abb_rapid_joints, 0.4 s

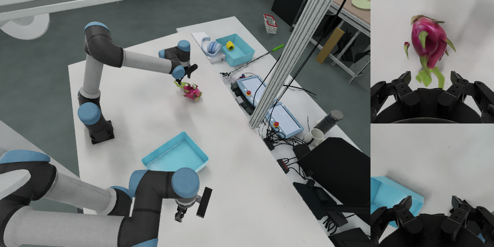R joints -204 -116 116 -90 -90 18, 334 -332 313, 0 1 -100, -67 -74 -1, 85. L joints -179 -63 92 -119 -90 66, 634 482 121, 0 0 -100, -90 -43 0, 85. Camera 272 -487 1132, 20 52 -83, 94 -35 0
T_ROB_R: MoveAbsJ [-203.8,-116.0,116.3,-90.1,-89.6,18.2], vmax, fine, tool0;
T_ROB_R: g_MoveTo 84.9;
T_ROB_L: MoveAbsJ [-178.7,-62.8,92.0,-119.4,-89.8,65.9], vmax, fine, tool0;
T_ROB_L: g_MoveTo 85.0;

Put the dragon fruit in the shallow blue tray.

T_ROB_L: MoveAbsJ [-178.5,-60.8,92.5,-121.2,-90.1,66.2], vmax, fine, tool0;
